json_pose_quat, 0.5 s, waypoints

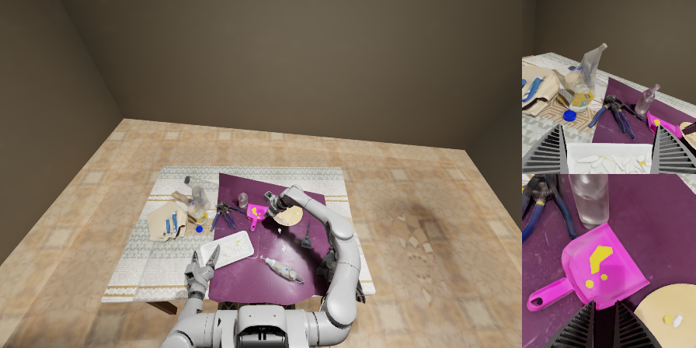R 630 -55 61, 24 27 -93, 73 -69 -1, 25. L 357 260 183, 93 0 -36, 13 -94 32, 119. Camera -61 26 1289, 64 -3 -77, -1 -100 3
{"right": {"position": [0.630, -0.055, 0.061], "rotation": [0.079, -0.903, -0.387, -0.168], "gripper": 0.025}, "left": {"position": [0.357, 0.260, 0.183], "rotation": [0.096, 0.812, 0.143, 0.558], "gripper": 0.119}}

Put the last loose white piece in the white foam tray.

{"right": {"position": [0.565, -0.127, 0.050], "rotation": [0.037, -0.958, -0.255, -0.125], "gripper": 0.026}}
